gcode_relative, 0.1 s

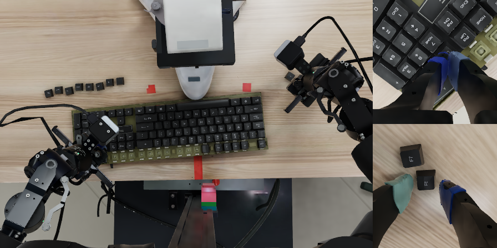R 303 -231 18, 22 5 -97, 72 -68 13, 25. L 154 211 40, 19 -19 -96, -71 -70 -1, 0. Camera 147 -7 853, 7 4 -100, -1 -100 -4

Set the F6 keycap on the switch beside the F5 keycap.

T1 G91 G1 X0.0 Y0.0 Z0.0 A0.0 B0.0 C0.0 S11.5
